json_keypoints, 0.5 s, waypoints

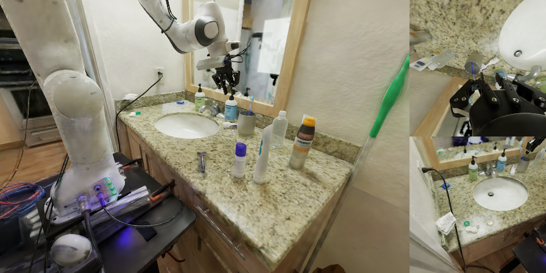R 579 -102 209, 30 -15 -94, -1 99 -16, 41. Camera -101 -568 383, 66 60 -45, 68 -74 1
{"arm": {"points": [542.5, -83.8, 321.7, 579.3, -132.0, 213.8, 578.4, -72.0, 203.8]}}

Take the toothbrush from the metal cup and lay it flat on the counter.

{"arm": {"points": [610.0, -121.3, 295.7, 658.6, -180.5, 198.5, 658.0, -122.4, 181.7]}}
